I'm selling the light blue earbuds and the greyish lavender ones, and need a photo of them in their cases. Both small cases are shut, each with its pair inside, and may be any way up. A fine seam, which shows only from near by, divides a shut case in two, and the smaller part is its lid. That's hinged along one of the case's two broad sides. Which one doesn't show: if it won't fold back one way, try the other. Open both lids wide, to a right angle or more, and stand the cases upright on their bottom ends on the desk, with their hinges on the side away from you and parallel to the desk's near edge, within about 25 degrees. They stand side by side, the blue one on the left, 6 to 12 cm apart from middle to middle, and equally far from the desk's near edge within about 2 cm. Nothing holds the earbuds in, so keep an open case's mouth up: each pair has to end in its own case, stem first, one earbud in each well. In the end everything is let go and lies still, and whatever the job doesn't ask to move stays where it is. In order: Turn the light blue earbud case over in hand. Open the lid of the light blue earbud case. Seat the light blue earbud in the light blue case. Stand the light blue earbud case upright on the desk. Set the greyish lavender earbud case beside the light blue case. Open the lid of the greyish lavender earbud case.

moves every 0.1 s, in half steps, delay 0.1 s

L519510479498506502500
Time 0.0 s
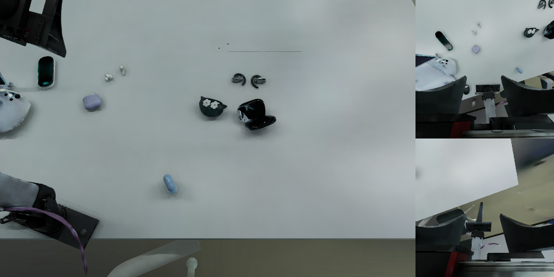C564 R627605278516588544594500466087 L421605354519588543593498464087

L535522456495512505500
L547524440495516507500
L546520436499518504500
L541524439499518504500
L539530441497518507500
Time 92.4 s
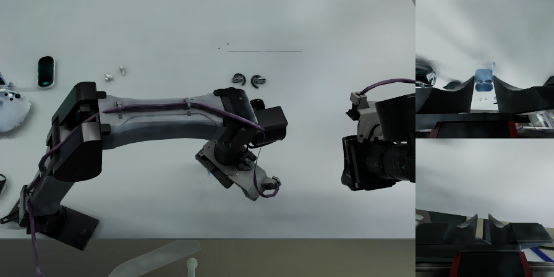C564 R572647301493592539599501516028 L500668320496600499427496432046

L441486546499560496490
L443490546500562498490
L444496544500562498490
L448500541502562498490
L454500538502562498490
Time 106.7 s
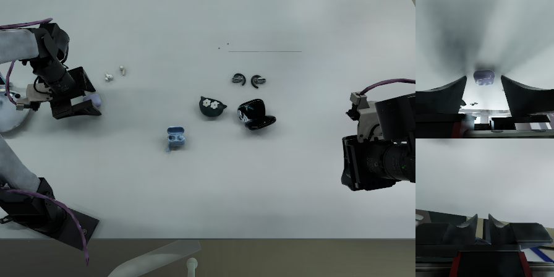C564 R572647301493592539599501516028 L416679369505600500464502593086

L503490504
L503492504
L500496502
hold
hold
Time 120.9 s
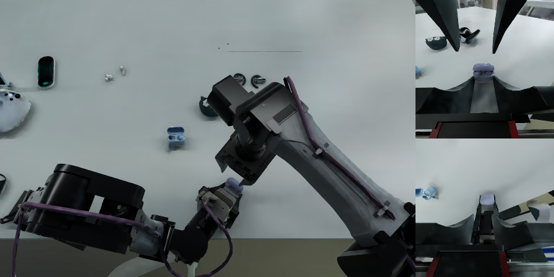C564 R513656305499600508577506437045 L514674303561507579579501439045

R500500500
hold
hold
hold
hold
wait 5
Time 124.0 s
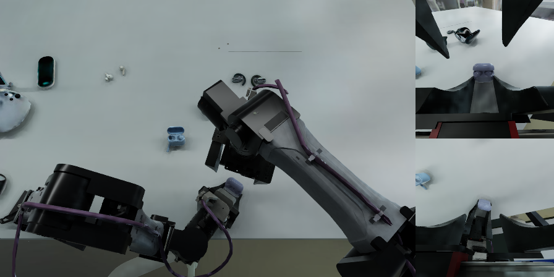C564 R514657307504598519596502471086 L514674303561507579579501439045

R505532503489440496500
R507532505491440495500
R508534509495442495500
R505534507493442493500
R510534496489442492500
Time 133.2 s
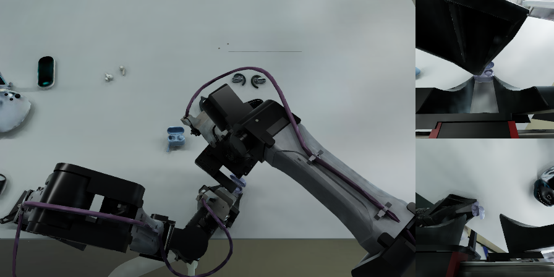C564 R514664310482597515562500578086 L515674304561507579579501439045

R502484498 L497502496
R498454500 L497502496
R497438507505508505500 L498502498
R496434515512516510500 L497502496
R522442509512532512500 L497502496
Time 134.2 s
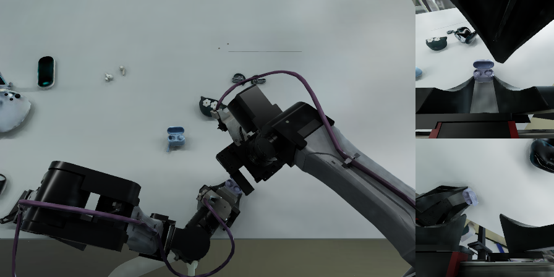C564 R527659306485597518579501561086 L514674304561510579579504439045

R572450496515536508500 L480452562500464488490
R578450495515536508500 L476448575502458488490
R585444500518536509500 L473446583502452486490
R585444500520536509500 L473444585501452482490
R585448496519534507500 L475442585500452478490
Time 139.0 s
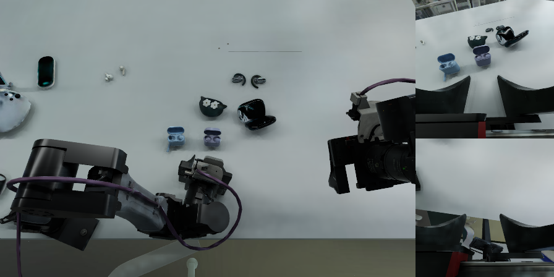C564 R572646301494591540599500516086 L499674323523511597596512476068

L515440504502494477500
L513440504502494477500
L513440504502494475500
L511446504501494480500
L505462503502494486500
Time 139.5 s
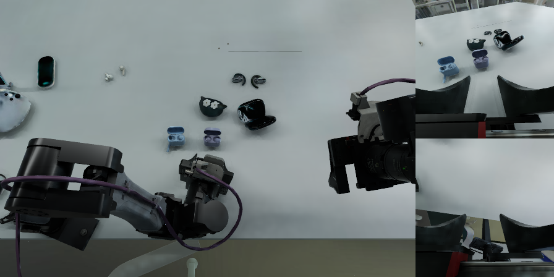C564 R572646301494591540599500516086 L500671323524509597597508475068

L500478502503494491500
L500490502501494494500
L502494502
L506494501
L510492500499500494500
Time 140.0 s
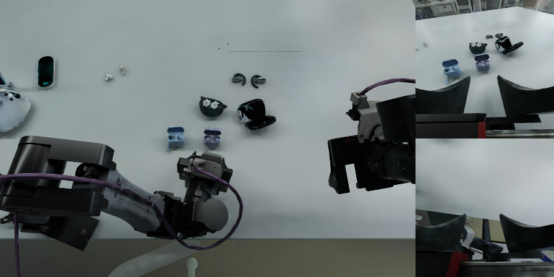C564 R572646301494591540599500516086 L500668323522508597597506478068

L506494499
L504496499
L504496499
hold
hold
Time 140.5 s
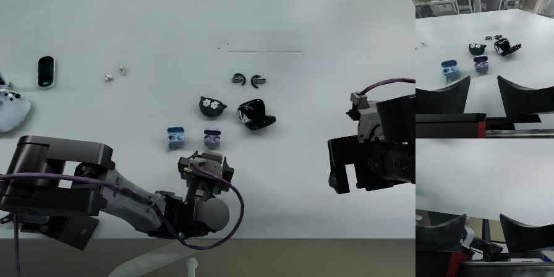C564 R572646301494591540599500516086 L501667323522508597597504478068

hold
hold
hold
hold
hold
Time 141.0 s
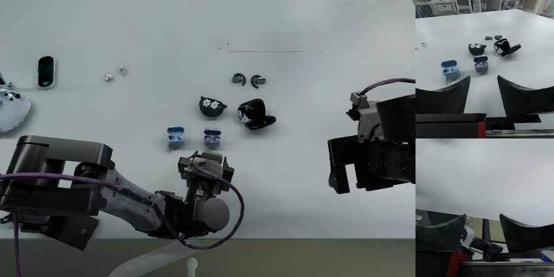C564 R572646301494591540599500516086 L501667323522508597597503478068

hold
hold
hold
hold
hold
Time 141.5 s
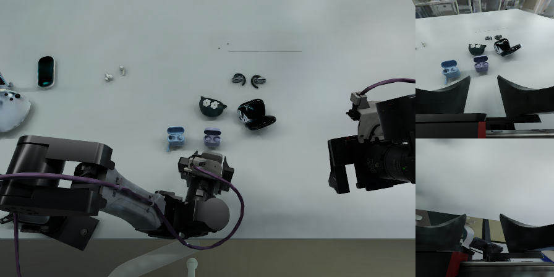C564 R572646301494591540599500516086 L501667323522508597597504478068

hold
hold
hold
hold
hold
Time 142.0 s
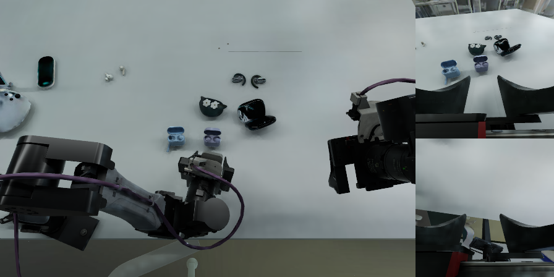C564 R572646301494591540599500516086 L501667323522508597597504478068

done
